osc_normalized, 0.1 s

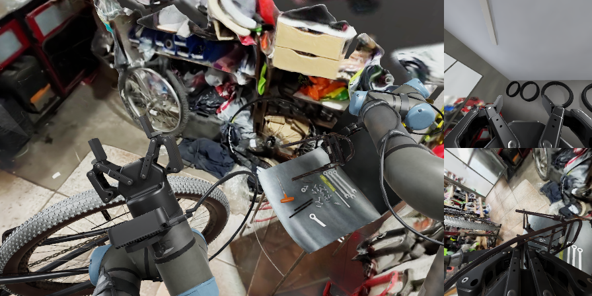R 552 -586 330, 19 63 -75, 29 -76 -57, 10. L 426 96 832, 79 12 60, -11 -94 34, 87. Camera 84 51 1184, 55 -22 -80, -37 -93 0

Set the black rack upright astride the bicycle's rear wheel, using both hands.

[0.026, 0.022, 0.023, -0.004, 0.003, -0.001, 1.00, 0.000, 0.000, 0.000, 0.000, 0.000, 0.000, -1.00]
